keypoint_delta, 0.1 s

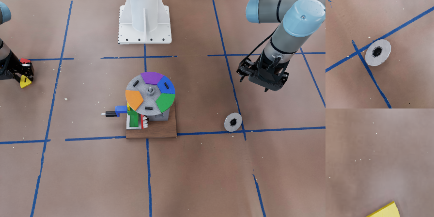R -570 794 509, 0 100 0, -99 0 -15, 48. L 353 626 398, 4 100 2, -89 3 46, 88. Camera 804, 4 90 43, 100 -4 0

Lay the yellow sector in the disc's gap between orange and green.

R500500500461500494539499506 L500500500504500498496500502
